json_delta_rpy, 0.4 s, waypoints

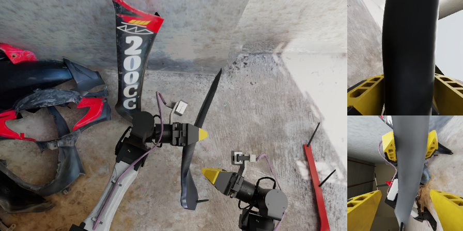R 360 -152 292, 44 90 0, 11 -5 -99, 93. L 471 -137 286, -1 -100 -5, -18 -5 98, 73. Camera 342 -23 1026, 24 -5 -97, -1 -100 5

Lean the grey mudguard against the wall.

{"right": {"position": {"x": 7.7, "y": 1.6, "z": 2.2}, "rotation": {"roll": 0.4, "pitch": 0.3, "yaw": 0.0}, "grip": 1.00}, "left": {"position": {"x": -4.9, "y": 4.4, "z": 17.5}, "rotation": {"roll": -2.2, "pitch": -5.1, "yaw": -1.8}, "grip": 0.34}}
